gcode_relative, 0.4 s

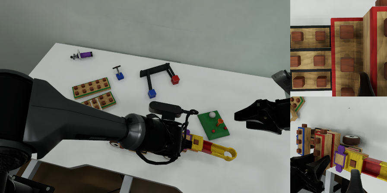R 288 -234 225, 13 63 -77, 9 -78 -62, 53. L 235 -36 117, 35 -2 -94, -2 -100 1, 31. Camera 21 -22 643, 56 12 -82, 21 -98 0

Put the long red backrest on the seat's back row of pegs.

T1 G91 G1 X0.0 Y0.0 Z0.0 A0.0 B0.0 C0.0 S52.6
T2 G91 G1 X-1.5 Y1.4 Z-4.6 A0.6 B1.8 C-0.1 S0.0
